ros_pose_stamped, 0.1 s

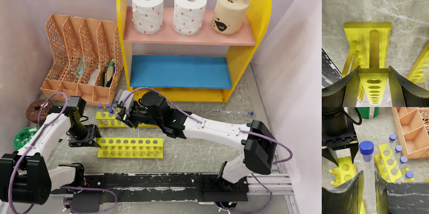R 200 127 240, 29 91 -28, 96 -28 9, 14. L 162 234 78, -1 -13 -99, 100 -2 0, 37. Camera -187 2 942, 52 -4 -85, -2 -100 4
right_pose: {position: {x: 0.1995, y: 0.1269, z: 0.2395}, orientation: {x: -0.623, y: -0.504, z: -0.500, w: 0.329}}
right_gripper: {position: 0.0137}
left_pose: {position: {x: 0.1619, y: 0.2340, z: 0.0780}, orientation: {x: 0.713, y: 0.698, z: -0.047, w: 0.043}}
left_gripper: {position: 0.0368}

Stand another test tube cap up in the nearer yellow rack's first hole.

right_pose: {position: {x: 0.1762, y: 0.1838, z: 0.2891}, orientation: {x: -0.544, y: -0.398, z: -0.604, w: 0.425}}
right_gripper: {position: 0.0000}
left_pose: {position: {x: 0.1616, y: 0.2339, z: 0.0783}, orientation: {x: 0.713, y: 0.698, z: -0.047, w: 0.043}}
left_gripper: {position: 0.0176}
